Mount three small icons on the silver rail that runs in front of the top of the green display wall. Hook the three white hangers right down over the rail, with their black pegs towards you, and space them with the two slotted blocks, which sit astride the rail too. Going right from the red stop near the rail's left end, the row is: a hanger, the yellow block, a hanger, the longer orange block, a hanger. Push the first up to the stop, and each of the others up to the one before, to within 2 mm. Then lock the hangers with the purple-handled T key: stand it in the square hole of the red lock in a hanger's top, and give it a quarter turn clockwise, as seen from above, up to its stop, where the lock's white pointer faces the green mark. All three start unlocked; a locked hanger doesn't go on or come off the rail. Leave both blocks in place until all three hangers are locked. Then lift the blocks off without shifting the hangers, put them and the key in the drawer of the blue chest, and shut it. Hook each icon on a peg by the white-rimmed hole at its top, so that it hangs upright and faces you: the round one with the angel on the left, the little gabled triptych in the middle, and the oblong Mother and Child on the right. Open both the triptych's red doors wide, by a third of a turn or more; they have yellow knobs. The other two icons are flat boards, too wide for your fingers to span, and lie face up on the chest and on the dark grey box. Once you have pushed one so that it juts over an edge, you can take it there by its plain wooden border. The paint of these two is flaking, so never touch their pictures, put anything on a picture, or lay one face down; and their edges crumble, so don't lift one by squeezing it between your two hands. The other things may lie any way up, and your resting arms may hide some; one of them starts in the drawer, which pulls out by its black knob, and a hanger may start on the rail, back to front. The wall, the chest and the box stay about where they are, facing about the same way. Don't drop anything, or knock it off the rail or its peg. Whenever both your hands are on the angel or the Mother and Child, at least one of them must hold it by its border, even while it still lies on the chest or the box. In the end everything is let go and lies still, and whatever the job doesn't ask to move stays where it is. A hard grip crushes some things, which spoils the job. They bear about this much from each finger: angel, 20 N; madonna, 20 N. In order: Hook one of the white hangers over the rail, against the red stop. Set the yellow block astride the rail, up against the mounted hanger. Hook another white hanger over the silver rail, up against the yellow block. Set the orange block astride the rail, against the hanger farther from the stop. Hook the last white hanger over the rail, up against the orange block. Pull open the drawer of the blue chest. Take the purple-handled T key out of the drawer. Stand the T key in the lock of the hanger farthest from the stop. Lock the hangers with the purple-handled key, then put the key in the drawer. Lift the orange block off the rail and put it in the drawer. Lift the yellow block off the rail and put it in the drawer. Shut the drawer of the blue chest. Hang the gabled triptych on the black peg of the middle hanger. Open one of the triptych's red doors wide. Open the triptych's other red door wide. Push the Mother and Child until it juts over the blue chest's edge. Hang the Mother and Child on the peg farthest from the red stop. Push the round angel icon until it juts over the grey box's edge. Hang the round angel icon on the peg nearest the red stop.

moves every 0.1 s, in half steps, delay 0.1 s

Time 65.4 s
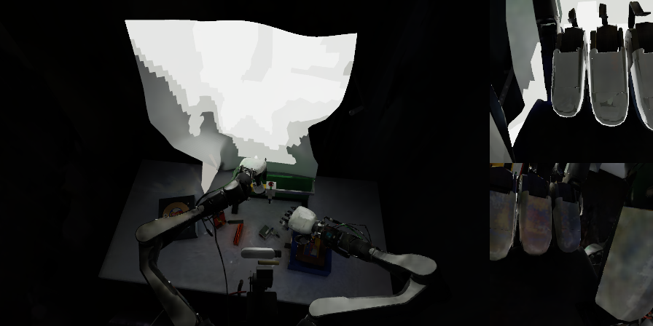C556 R539780358447579471570522432037 L511758399578562492511499599044

R422522511503482492500 L429486457
R423522512502482493500 L432488457
R425524514500482492500 L430490456
R429528518503484489500 L429490454
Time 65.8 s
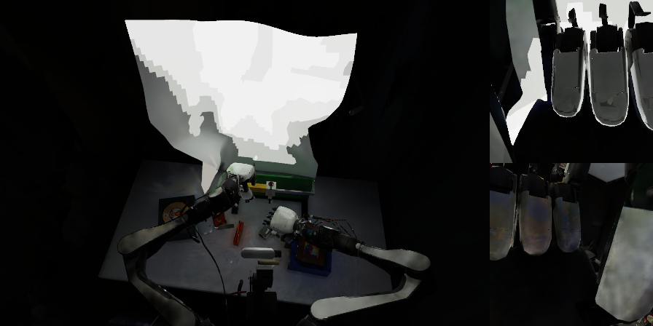C556 R527783359454582466578519441037 L501755392578562492511499599044

R430526517503484492500 L432492457
R428530514503482492500 L432490457
R427532517504482490500 L432490454
R430532514502484490500 L435490457
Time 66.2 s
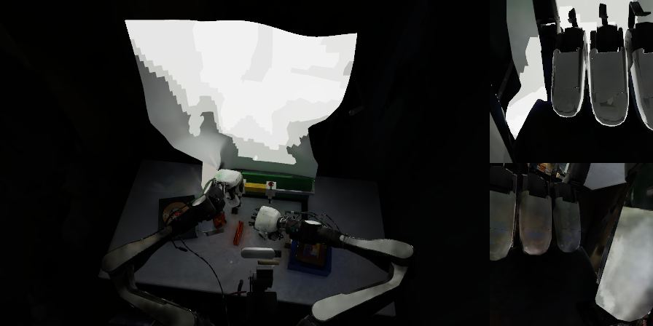C556 R513789362466587463587513452037 L488753383578562492511499599044

R433530511502486490500 L432488457
R437530513503486492500 L432486454
R443530510504486493500 L436486456
R443532507503486492500 L458492474
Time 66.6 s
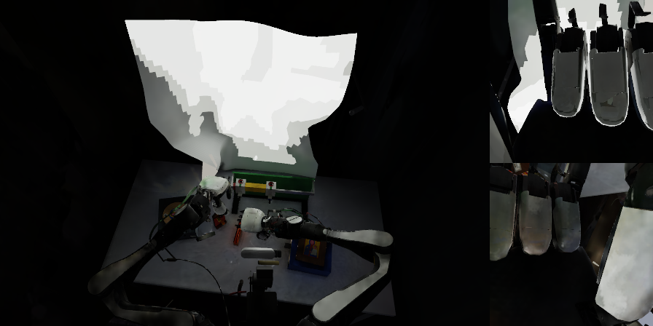C556 R502796364477589462592508461037 L476751374577563492512499599044

R448532506502486493500 L480498491
R452528507503488494500 L493500498
R463520505502492496500
R470518504502494496500
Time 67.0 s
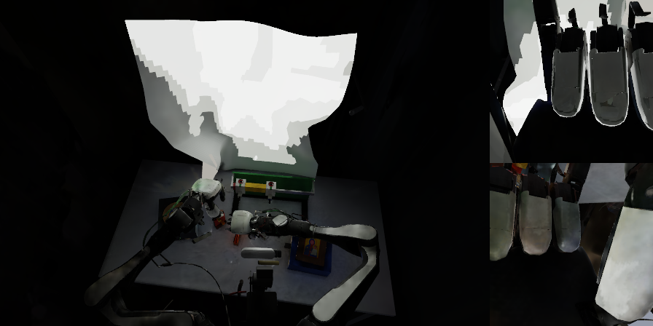C556 R494801365484591462595503469037 L472751372579562493509499600044

R476516504502494496500
R479514501
R483512502501496499500
R484510501501496499500
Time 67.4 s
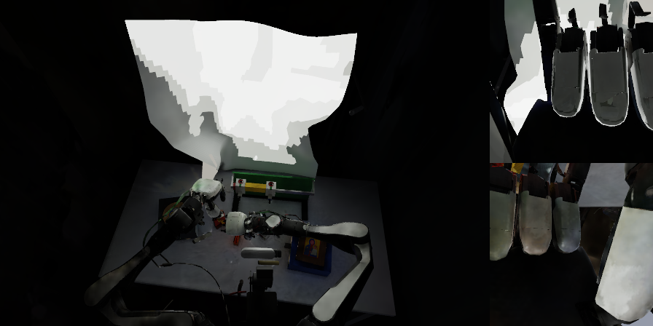C556 R489804366488592462596501473037 L472750372578562493509499600044

R487510501500496497500
R487512501500496497500
R487510501
R492506500
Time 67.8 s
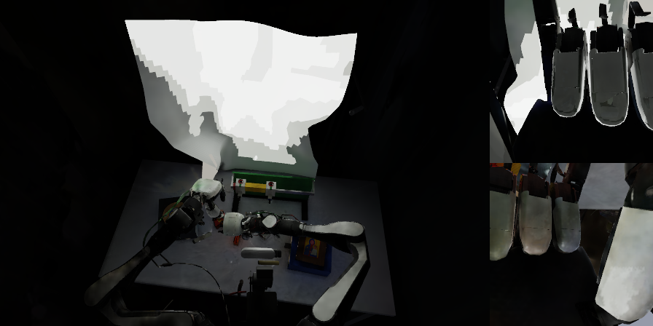C556 R487806366490592462597500475037 L472750372578562493510499600044

R497504500
hold
hold
hold
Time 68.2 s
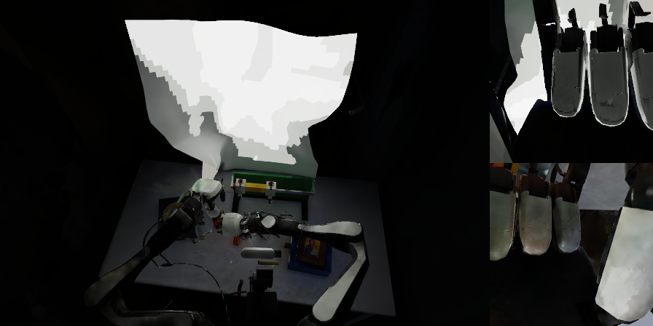C556 R486806366491592462597500475037 L472750372578562493510499600044

hold
R500514500
R500528500500498500500
R501534499
R501530499
R500524500
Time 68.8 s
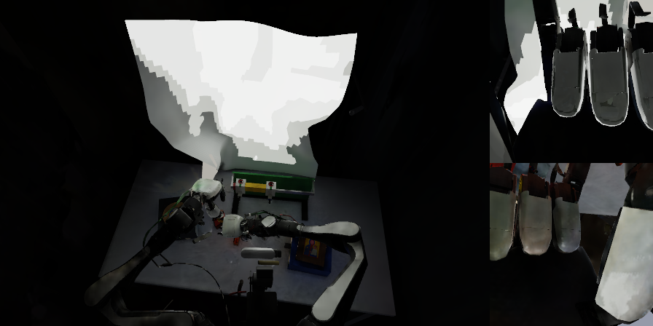C556 R486810366491592463597500476037 L472750372578562493510499600044

R499514499
R499512499
R500512500
R501516499
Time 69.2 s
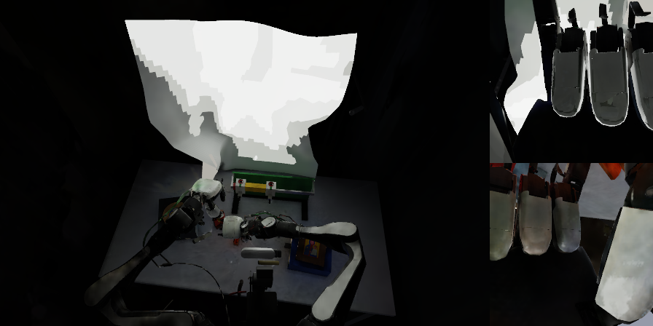C556 R486814366491592463597500476037 L472750372578562493510499600044

R501516499
R499514499
R499506499499500499464
R500502500499500499464
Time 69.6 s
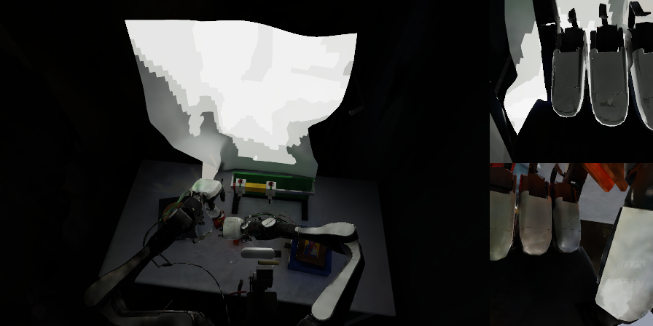C556 R486817366491592462597500476030 L472750372578562493510499600044

R499500501500500500478
R499500501500500500484
R499498501500500500484
R499498501500500500484
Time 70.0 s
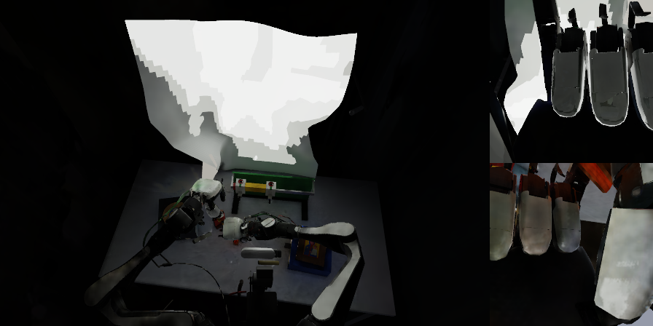C556 R486817366492592462597499476019 L472750372578562493510499600044

hold
hold
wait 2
R500478500
R501456499
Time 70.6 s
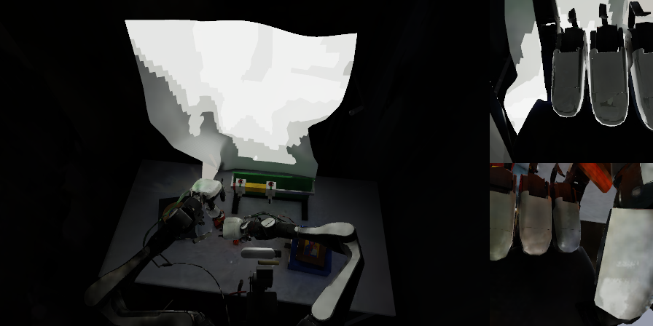C556 R486817366492592462597499476019 L472750372578562493510499600044

R510442502490506512490
R516440499480508522490
R530446502475510523490
R535448505477512525490
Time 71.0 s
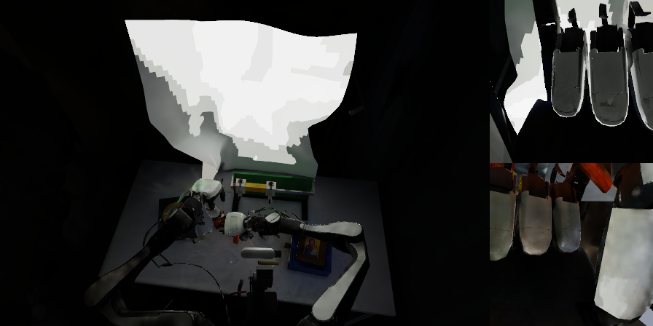C556 R487808365484587454596504473019 L472750372578562493510499600044

R534450504477512525490
R534452501475510523490
R534454501474510525490
R535456502474510525490
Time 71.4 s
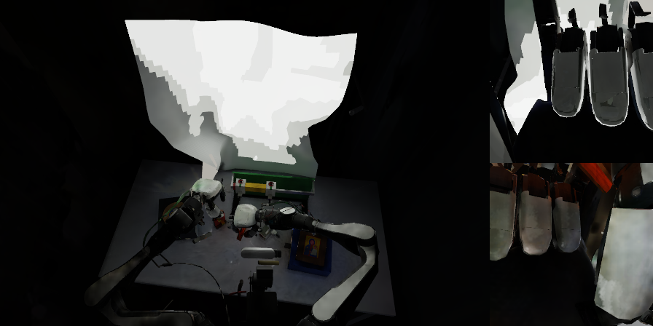C556 R491798365465573441592514463019 L472750372578562493510499600044

R538458502475512523490
R538460505475512523490
R540460504475512523490
R540460504475512523490
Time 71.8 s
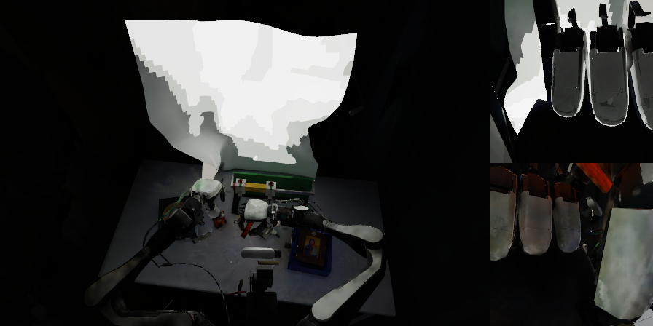C556 R497788363447550431585523452019 L472750372578562493510499600044

R540462504475512523490
R537462504475512523490
R538464502475510523490
R538466502474510525490
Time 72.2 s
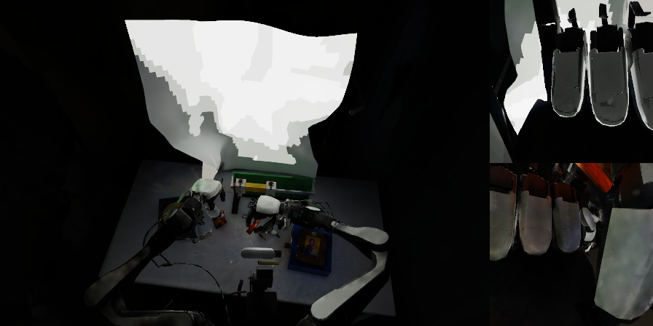C556 R502782364436529429577526442019 L472750372578562493510499600044

R537468504474512525490
R538468502475512523490
R537468501475510523490 L526500492500494483500
R538468502475510523490 L548500484501486469500
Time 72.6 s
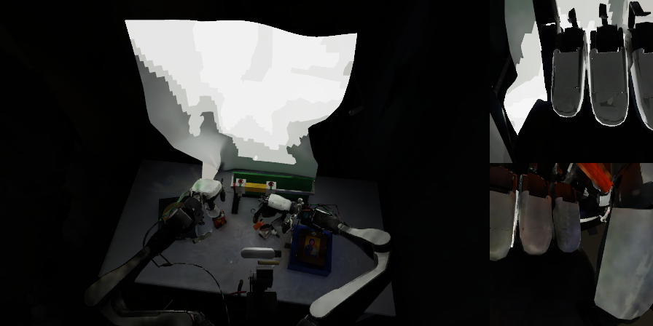C556 R509774364428503431567527431019 L472750372578562493510499600044

R535470502475512523490 L554504476502488470489
R537470501475512523490 L550504474502488473489
R535470499474510525490 L550502474501488472492
R534472498475510523490 L550502474501488472500
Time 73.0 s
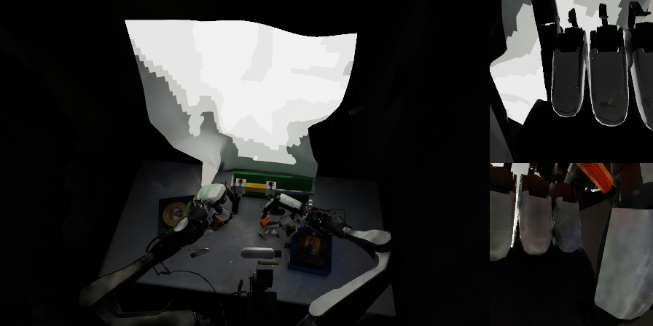C556 R516767365424474441555523420019 L485748369593536505496498600039

R533474499475510523490 L552504473501488472500
R533474499474510525490 L553508474501486475500
R530474496474510525490 L561514475501488475500
R530474496474510525490 L570520475501488472500
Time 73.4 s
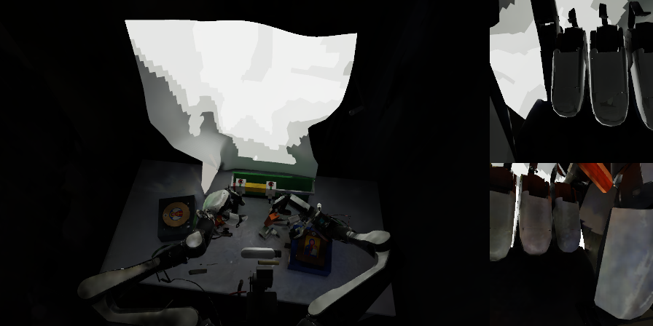C556 R523762366426451454545516412019 L494746366598511517483499599037

R527474496475510523490 L574532476499490473500
R524478496478508521490 L574538476498492477500
R517484495484504515490 L561534480498496483500
R513486496487504512490 L553532486498498486500
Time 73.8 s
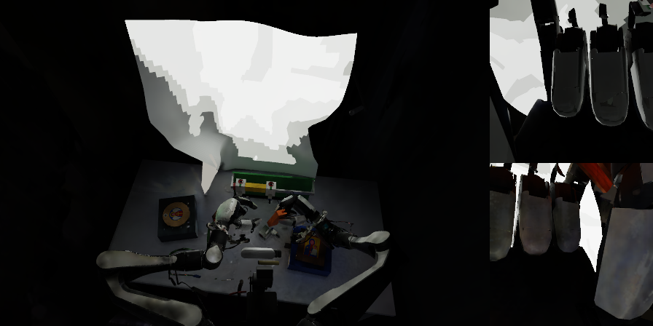C556 R528758366432434468537507407019 L506749363596491526474503597037

R513486499487506512490 L544528491499496487500
R511488497488504511490 L536526494499496490500
R510490496490504510490 L533522494499498493500
R509490497491504508490 L526518495499498493500
